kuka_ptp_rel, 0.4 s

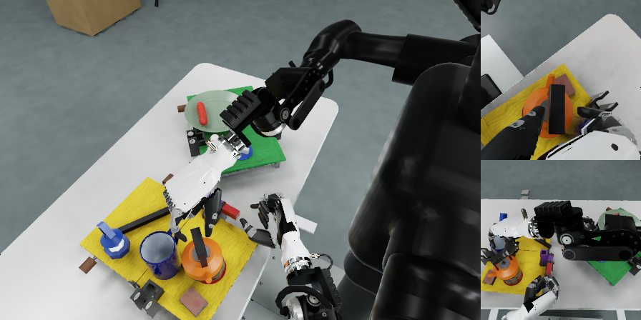R joints 85 3 12 80 -71 15 -19, 318 212 163, -32 50 -81, 62 75 21, 34, tips -16 117 200, -17 168 214, -29 117 165, -49 121 160, -70 124 156. L joints 8 32 -35 -119 -108 -10 9, 286 74 69, 93 -3 -37, -3 -100 0, 35, tips 20 102 206, 21 168 209, 30 114 157, 51 119 153, 72 124 149. Camera 112 398 697, 33 -55 -77, -86 -51 0

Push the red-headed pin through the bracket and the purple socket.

R: PTP_REL {A1 -1.17, A2 0.88, A3 -2.82, A4 -1.06, A5 -0.56, A6 -2.76, A7 1.32}
R: GRIP(0.0)
R: SET_thumb({thumb_x -0.2, thumb_y 4.5, thumb_z -1.6})
R: SET_index({index_x -0.5, index_y -6.9, index_z -0.2})
L: GRIP(41.6)
